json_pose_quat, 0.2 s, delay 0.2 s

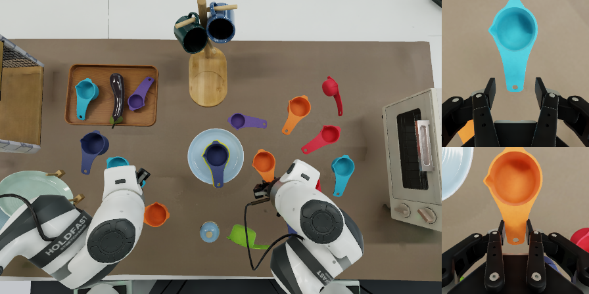R 430 -162 38, 15 4 -99, 24 -97 0, 34. L 431 262 62, 23 27 -94, 77 -64 0, 55. Camera 461 -5 753, 11 0 -99, 0 -100 0
{"right": {"position": [0.430, -0.162, 0.038], "rotation": [0.008, -0.989, -0.123, -0.077], "gripper": 0.034}, "left": {"position": [0.431, 0.262, 0.062], "rotation": [0.077, -0.891, -0.416, -0.163], "gripper": 0.055}}

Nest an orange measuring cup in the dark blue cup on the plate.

{"right": {"position": [0.430, -0.151, 0.090], "rotation": [0.007, -0.991, -0.113, -0.077], "gripper": 0.000}, "left": {"rotation": [0.077, -0.892, -0.416, -0.163], "gripper": 0.054}}
